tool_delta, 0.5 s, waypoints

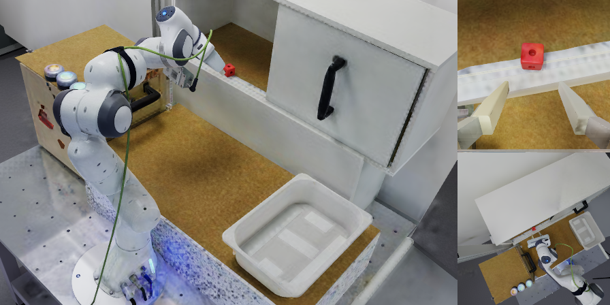R 15 957 1556, 49 78 39, 61 1 -79, 66. Camera 1437, 4 66 75, 100 -6 0

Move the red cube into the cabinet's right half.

R525501554499502501501
